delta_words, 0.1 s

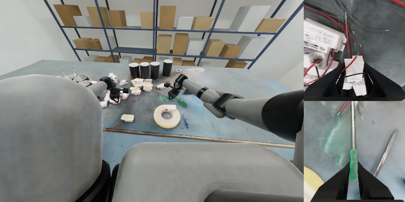R 173 534 556, -21 96 20, 70 1 71, 19. L -292 524 514, -1 100 -1, 19 -1 -98, 42. Base. Camera 547, 0 72 69, 100 -1 0

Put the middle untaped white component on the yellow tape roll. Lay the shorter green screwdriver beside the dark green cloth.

R right 1 up 2 near 1 close 19 L right 13 up 4 near 4 tipaway 0 close 42 B500500500
